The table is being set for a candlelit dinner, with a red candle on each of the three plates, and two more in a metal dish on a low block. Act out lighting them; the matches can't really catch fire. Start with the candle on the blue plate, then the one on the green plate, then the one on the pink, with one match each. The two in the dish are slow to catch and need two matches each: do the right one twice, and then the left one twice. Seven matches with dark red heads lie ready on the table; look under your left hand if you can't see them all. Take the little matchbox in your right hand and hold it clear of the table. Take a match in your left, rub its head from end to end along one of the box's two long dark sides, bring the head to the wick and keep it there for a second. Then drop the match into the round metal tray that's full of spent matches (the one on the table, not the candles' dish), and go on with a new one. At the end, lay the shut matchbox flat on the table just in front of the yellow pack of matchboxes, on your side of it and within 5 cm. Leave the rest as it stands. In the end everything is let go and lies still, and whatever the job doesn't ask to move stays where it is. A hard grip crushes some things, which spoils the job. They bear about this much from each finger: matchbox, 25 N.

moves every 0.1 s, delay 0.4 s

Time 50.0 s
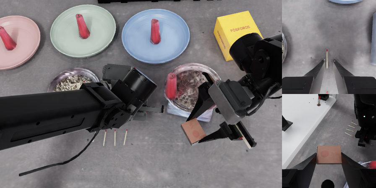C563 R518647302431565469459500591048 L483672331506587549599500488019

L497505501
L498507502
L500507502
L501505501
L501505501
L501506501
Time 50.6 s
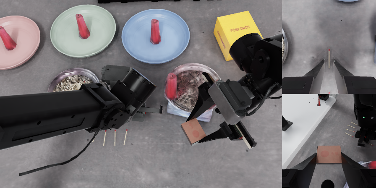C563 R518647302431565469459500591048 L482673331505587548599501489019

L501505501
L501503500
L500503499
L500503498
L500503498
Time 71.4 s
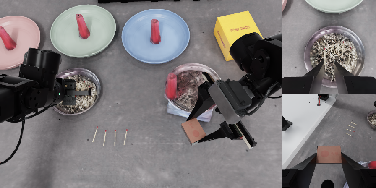C563 R518647302431565469459500591048 L442666337501587549600500496019

L521502472499500500500
L521502472
L518502476
L514501479500499501500
L511502483
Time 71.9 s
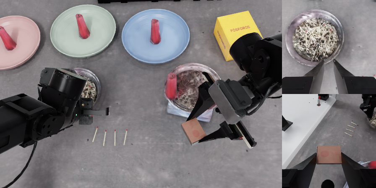C563 R518647302431565469459500591048 L453666325503587549600500494019

L509502486500500501500
L507502488
L505502489499500501500
L504502492500500501500
L503503493500501501500
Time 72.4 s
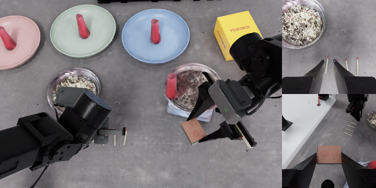C563 R518647302431565469459500591048 L462666315504587549600500492019

L503504494
L503504495
L501503497
L500505498
L500506499
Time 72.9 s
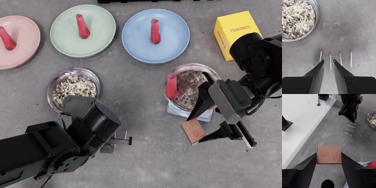C563 R518647302431565469459500591048 L465667310505587549600500490019

L499505499
L499506500
L499507500
L499506500
L498503501
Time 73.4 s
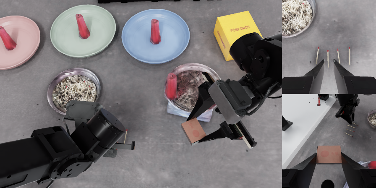C563 R518647302431565469459500591048 L467669309505587549599500490019

L498501501
L498501501
L498501501
L498501500
hold
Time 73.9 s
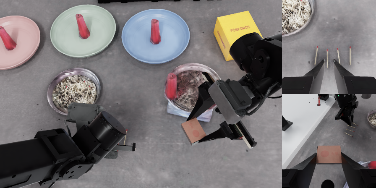C563 R518647302431565469459500591048 L467671309505587549600499490019

hold
hold
hold
L498503500
L498506501500499500500
L499507501
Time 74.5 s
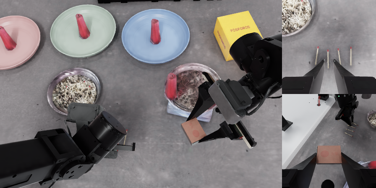C563 R518647302431565469459500591048 L466672309505587549600500490019

L501507501
L501505501
L501505501
L501506502
L501505501
L501503500
